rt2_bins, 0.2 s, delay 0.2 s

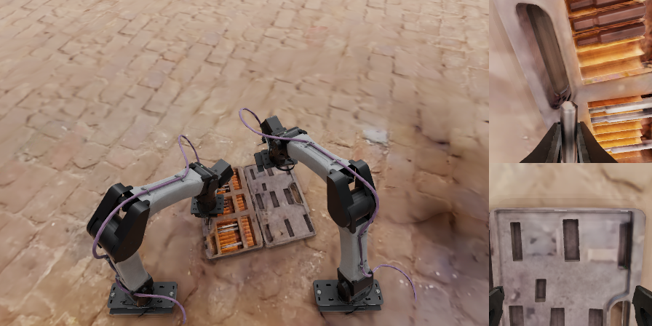R 425 -108 113, 32 6 -95, 23 -97 1, 90. L 238 118 79, -3 2 -100, 0 -100 -2, 10. Camera -121 0 933, 56 0 -83, -1 -100 0

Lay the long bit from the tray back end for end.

0 128 128 128 128 128 128 0 113 110 127 120 110 59 255
